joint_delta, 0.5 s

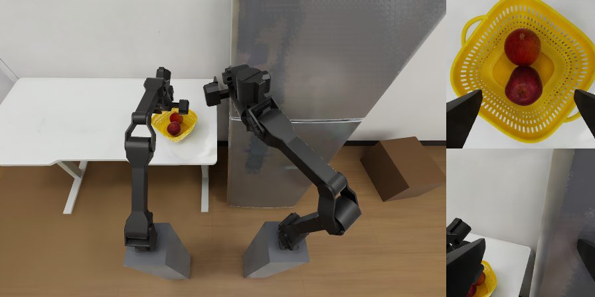R joints 38 81 85 -15 24 0, 389 -37 510, 96 23 -17, 25 -97 8, 86. L joints -4 140 129 -60 0 0, 551 216 165, 32 -2 -95, -6 -100 0, 86. Camera -161 8 964, 54 -3 -84, -2 -100 3

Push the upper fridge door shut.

R536413433478505501500 L500500500500500500501
